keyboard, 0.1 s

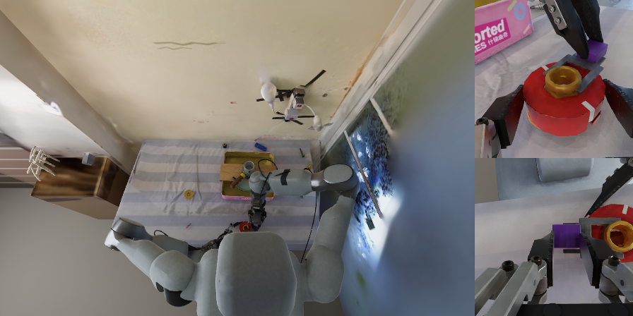R 78 1242 190, -5 86 -51, -99 2 13, 26. L 27 1266 191, 78 34 52, 55 0 -83, 68. Camera 1293, -1 90 43, 100 1 0

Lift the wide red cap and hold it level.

R> d4 x15 L> x15
